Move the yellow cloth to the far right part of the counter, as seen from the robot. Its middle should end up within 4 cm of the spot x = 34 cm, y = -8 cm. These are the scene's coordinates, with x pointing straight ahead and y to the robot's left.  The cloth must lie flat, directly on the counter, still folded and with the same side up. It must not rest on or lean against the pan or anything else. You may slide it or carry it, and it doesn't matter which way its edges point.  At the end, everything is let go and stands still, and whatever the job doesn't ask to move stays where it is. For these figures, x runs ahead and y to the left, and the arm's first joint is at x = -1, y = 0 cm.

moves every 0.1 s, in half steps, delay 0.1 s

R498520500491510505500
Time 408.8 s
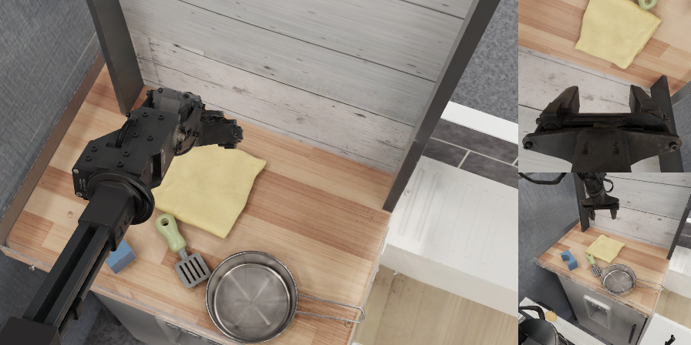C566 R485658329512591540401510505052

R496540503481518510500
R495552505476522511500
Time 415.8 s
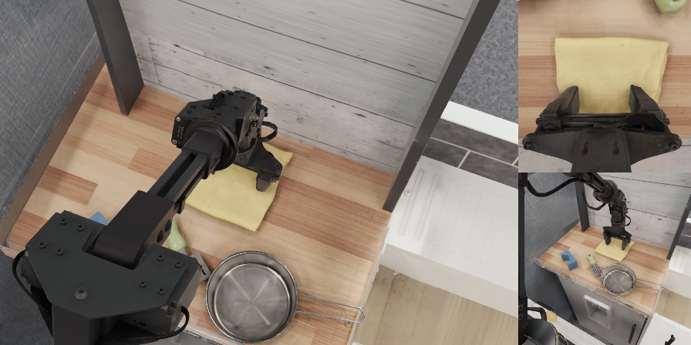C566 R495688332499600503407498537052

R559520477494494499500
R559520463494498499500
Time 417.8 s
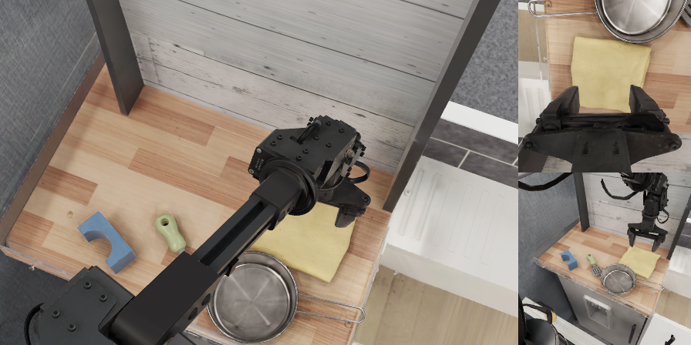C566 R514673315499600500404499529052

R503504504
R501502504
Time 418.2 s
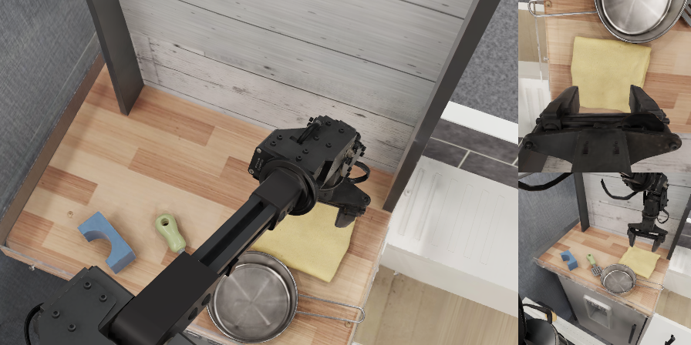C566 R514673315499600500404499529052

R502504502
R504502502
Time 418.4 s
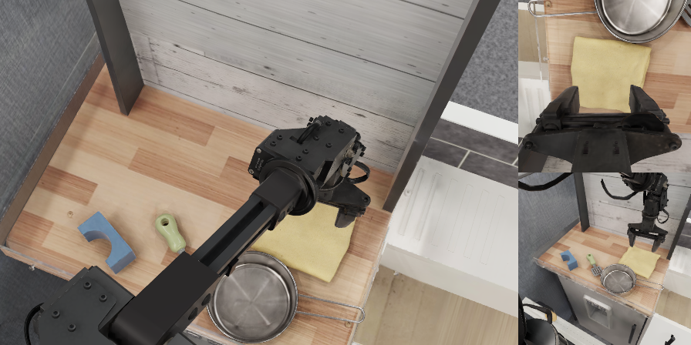C566 R514673315499600500404499529052

R503502504
R503504504
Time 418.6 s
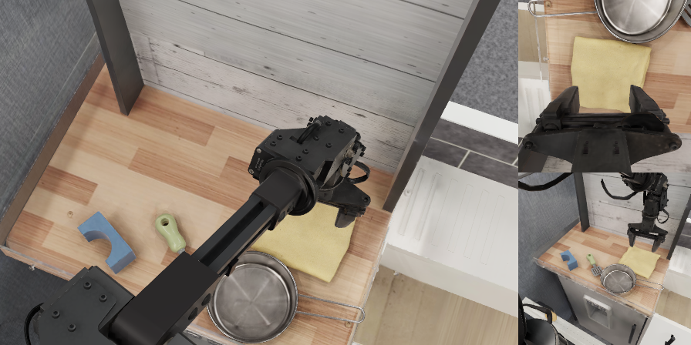C566 R514673315499600500404499529052

R503504504
R501502504
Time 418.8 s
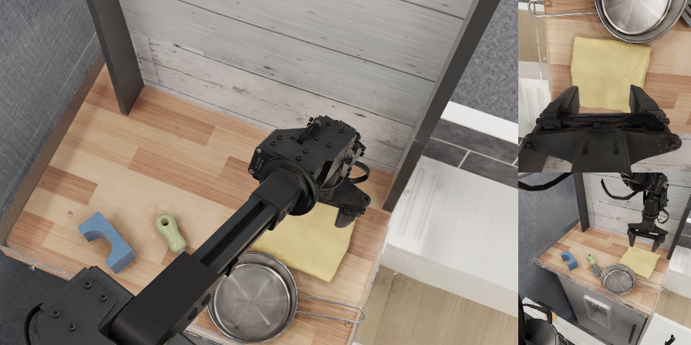C566 R514673315499600500404499529052

R501502504
R504502502
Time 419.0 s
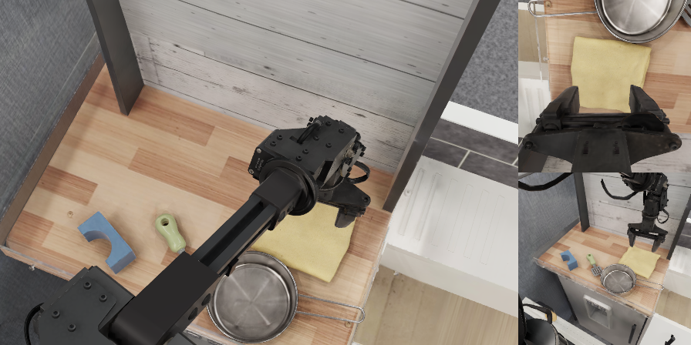C566 R514673315499600500404499529052

R503502504
R503502504
R501502504
R504504502
R501504504
R504504502
R504504502
R501504504
R503502504
R504502502
R503502504
R503504504
R502504502
R502504502
R503502504
R503502504
R501504504
R503504504
R504504502
R504504502
R501502504
done
